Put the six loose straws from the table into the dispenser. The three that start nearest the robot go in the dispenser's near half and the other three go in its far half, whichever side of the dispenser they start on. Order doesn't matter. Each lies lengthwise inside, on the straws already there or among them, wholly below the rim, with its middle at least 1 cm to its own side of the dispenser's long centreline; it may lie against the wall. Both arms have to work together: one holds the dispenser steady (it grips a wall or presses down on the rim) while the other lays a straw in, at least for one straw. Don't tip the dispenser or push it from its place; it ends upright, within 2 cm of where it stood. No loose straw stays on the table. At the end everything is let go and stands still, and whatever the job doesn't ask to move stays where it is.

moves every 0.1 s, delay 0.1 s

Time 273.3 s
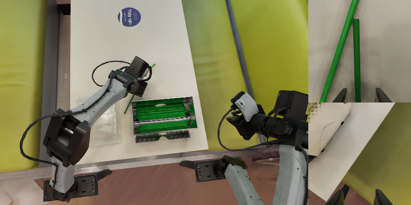C574 R573663282467587537575501566026 L489709326513595528591500459023

L496510497499499501500
L497510498
L499509500
L499511499
L499513498
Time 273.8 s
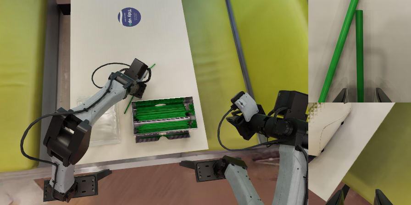C574 R573663282467587537575501566026 L488713325512595528591500460023

L499512498
L499514498499500500493
L498518496498500501493
L498517494497500501489
L498517492496501501492
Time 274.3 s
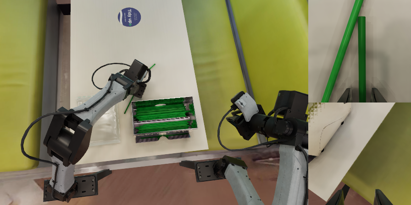C574 R573663282467587537575501566026 L488713326513594531592501460015

L497511490495501501495
L497507489495501501500
L497505489495501502494
L497503489495501502495
L498501489495501501500
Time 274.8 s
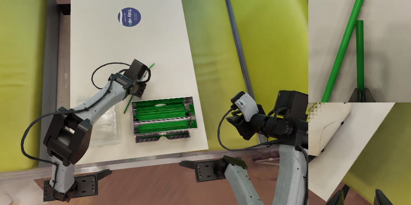C574 R573663282467587537575501566026 L488713327512594532592501461003

L498499489495501501500
L498486489495504501500
L499472490496506501498
L501447489497512501498
L504425490499517499498
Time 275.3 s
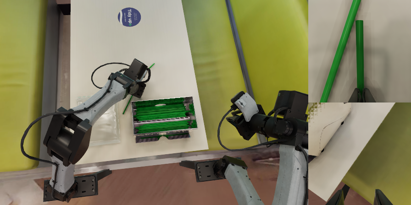C574 R573663282467587537575501566026 L487712326510595528591502459003

L509403488501522498498
L510390483501525497498
L516393471501531497498
L520405458500536497498
L530427441499540497498
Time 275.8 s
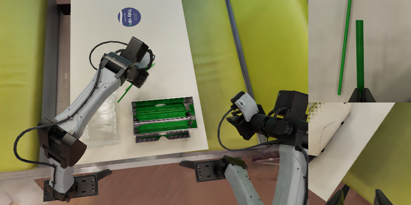C574 R573663282467587537575501566026 L491683328519594529581502442003

L542442429499544496498
L552460418498543496498
L556467415499541495498
L555473416499536495498
L553477418499532495498
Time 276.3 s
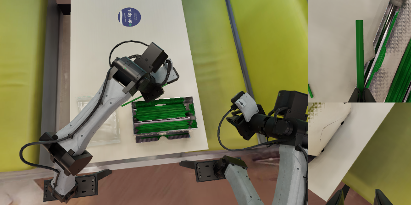C574 R573663282467587537575501566026 L508667308531594517546500411003

L543487429495526495498
L535495439492521495498
L521509457486515496498
L512524471480510497498
L505540479476507499498
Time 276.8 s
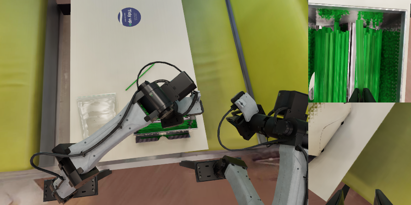C574 R573663282467587537575501566026 L527667283538593499515492401003

L501550482474506499498
L501546484477505497498
L504537486480504494498
L508523487485504492498
L509516489488504492498
